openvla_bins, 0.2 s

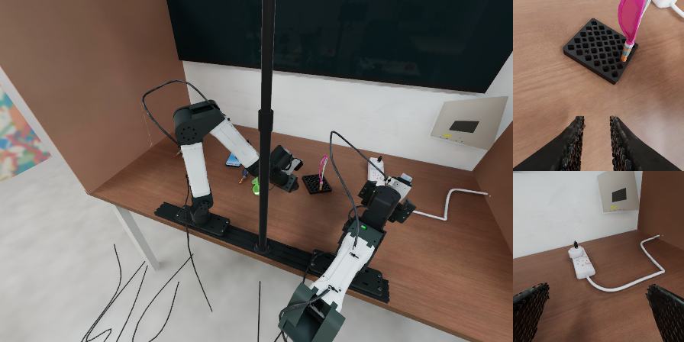R 427 68 700, 66 -39 65, 74 51 -44, 91. L 151 56 887, 62 30 72, 64 34 -69, 27. Camera 675, 0 -77 -63

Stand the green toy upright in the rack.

128 128 128 128 128 128 255 117 126 123 109 110 127 90
